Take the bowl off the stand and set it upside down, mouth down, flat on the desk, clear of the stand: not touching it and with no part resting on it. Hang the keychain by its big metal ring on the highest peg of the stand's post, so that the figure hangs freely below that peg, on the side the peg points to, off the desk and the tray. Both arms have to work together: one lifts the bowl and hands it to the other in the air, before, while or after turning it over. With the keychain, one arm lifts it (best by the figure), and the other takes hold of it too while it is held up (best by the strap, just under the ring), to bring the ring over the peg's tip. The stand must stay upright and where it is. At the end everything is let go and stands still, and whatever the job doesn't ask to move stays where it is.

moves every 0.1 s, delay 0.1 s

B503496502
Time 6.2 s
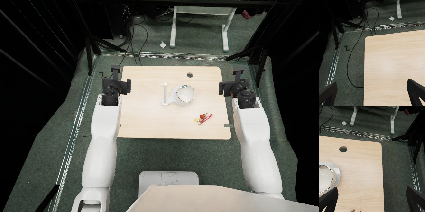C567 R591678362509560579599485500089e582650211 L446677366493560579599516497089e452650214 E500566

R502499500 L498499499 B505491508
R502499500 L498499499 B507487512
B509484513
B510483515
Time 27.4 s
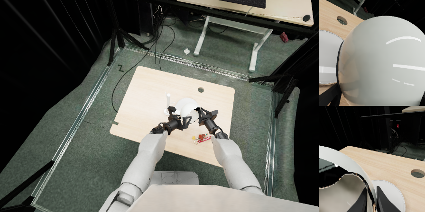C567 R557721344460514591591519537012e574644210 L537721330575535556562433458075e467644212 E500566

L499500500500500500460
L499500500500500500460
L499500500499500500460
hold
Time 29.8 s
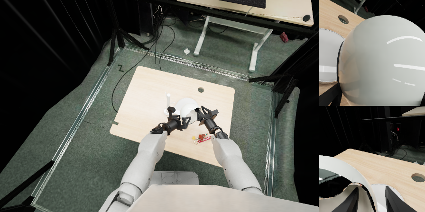C567 R557718343460512591591518538035e575644208 L537721330575535556562433459075e467644212 E500566

R517504469
R520504473498498497500 L496501497501500502490e489501499
R521499476498495495500 L492502495503500504490e485501496
R525493482499490491500 L483504489506501509490
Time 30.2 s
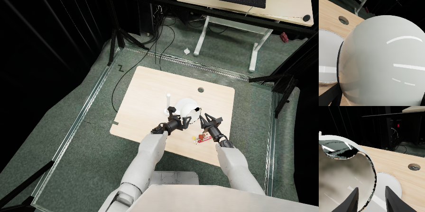C567 R562719332458514590590518539035e579643198 L538721330575535556563434458075e465644211 E500566

R529497484498486488500 L470510486509501514490
R530500487497484486500 L466511481510502516490
R529500490497484486500 L466514477509502517490
R523501490497484487500 L469512476510502517490
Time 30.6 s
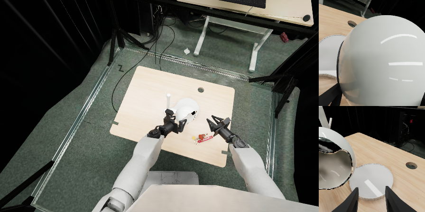C567 R571717326445524580583506555035e592641195 L528722326569540560572453449074e457644206 E500566

R519504491497485487500 L469510478511502516490
R512506493498484487500 L470509479511502516490
R508505496498484487500 L468509482511501516490
R506505498498484487500 L467509485511501516490
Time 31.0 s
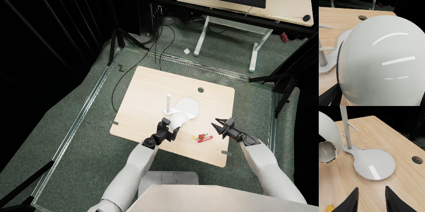C567 R576720322434538565569496573035e604637197 L517726318561545565578478441074e447643198 E500566

R507506498498485487500 L467509486510502517490
R505507497498485487500 L468509490510502517490
R503508497498485487500 L468508493511502516490
R501510496498484487500 L467509497512501516490
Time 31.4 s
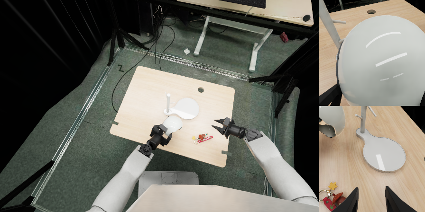C567 R576723319430553548549488586035e611635203 L507729314554548569577505437074e439641194 E500566

R501510497498484487500 L466510499512501517490
R502510498498485487500 L465511502511501517490
R502510498498485487500 L467510505511501516490
R501510497498485487500 L466508512512501516490
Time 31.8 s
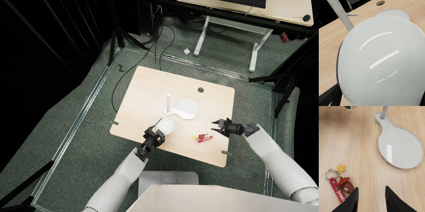C567 R575728316431567529526485595035e615633209 L496732314545547576571532437074e434640194 E500566

R500510497498485487500 L465507517512501517490
R500510498498485488505 L464507522512501517490
R501510498498484488505 L464507525513501517490
R501510499498485487500 L465507525513501517490
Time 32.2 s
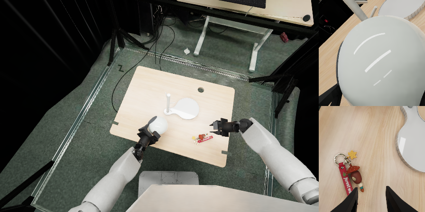C567 R574733313440579512501486599037e617632216 L485736319538544581559556442075e431640199 E500566

R501509499498485487500 L465506526513501516490
R500509499498486488500 L467505525512501515490
R500508499498487490500 L470505523511500514490
R500506500499491493500 L475502519509500511490
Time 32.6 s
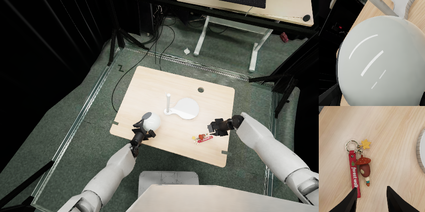C567 R574738311453588497478492597038e617631223 L474739327532538587544575451075e431641208 E500566

R500504501499493494500 L478502515507500509490
R499505499499493494500 L481500513506500508490
R498504499499494495500 L484500511506499507490
R498503500500496497500 L485500510506499506490
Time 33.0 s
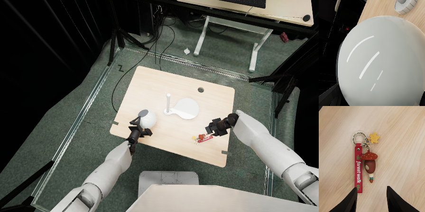C567 R574740310462592490467496594038e616631226 L468741332530535589534583456075e431641214 E500566

R499502500500496497500 L486499509505499505490
R501503499499497497500 L489498508504499504490
R500502499499497498500 L489497508505499504490
R499502500500497498500 L489498507505499504490
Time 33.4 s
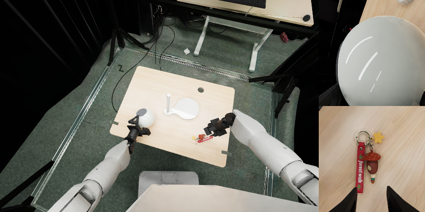C567 R574741310466593488462498593038e615631228 L465742334528533590529586459074e432641217 E500566

R499502500500497497500 L488499507504499504490
R499502499 L490497506504499503490
L493496505503499502490
L495496504503498501490
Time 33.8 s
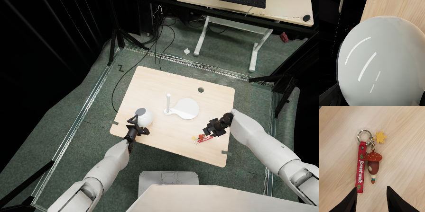C567 R574742309469594487459500591038e615631229 L463743335528532591526588461074e432641219 E500566

L495497502
L495496502
L494496503
L495498502
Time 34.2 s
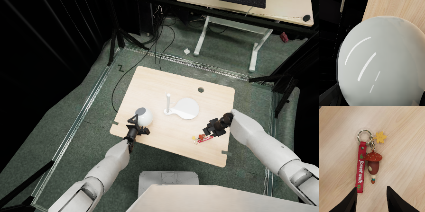C567 R574742309469594487459500591038e614631229 L463742335527531591526589462074e433641219 E500566

L497498501
L497499501
hold
hold
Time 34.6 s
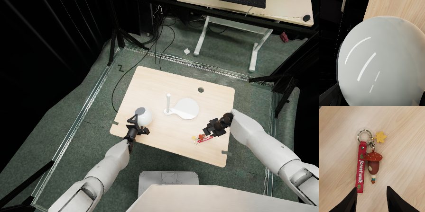C567 R574742309469594487459500591038e614631229 L462742336526530592526589463074e433641219 E500566

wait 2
L500503500
L500506500
L501507500
L504507500
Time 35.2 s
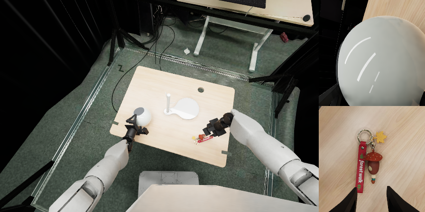C567 R574742309469594487459500591038e614631229 L460743336525530592525590464074e433641221 E500566

L506507500
L505508500
L504509499
L503511498
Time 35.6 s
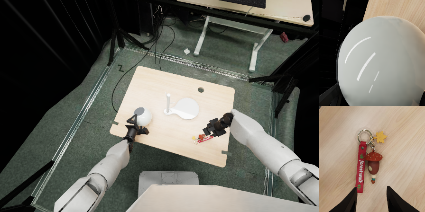C567 R574742309469594487459500591038e614631229 L461744337525528593526590465074e437641224 E500566

L503512497
L503513496497501500490
L500500500500500500490
L500500500
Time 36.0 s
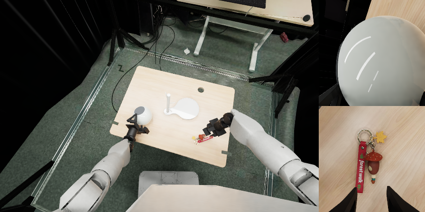C567 R574742309469594487459500591038e614631229 L461745339525526593527591468074e439641227 E500566

L500503497
L501504496
L501504496
L501504496
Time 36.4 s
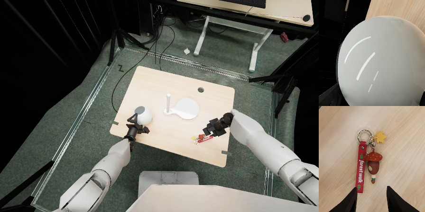C567 R574742309469594487459500591038e614631229 L462745339525526593527591467074e439641227 E500566

L501504496
R497506500 L499503498493500501516
R496512499 L498502501487500503516
R491522498499500501506 L498505498485501503515
R486528497499500501506 L493507493488499502500
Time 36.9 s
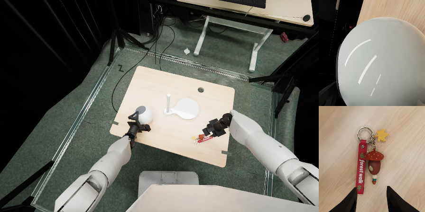C567 R574745309470594486460500591039e612632230 L464744341526536590525587458088e436641224 E500566

R486526497 L493510487491498501500
R487520498 L494510482494498499500
R491515499 L496509480496499498500
R495513500 L496509479497499498500
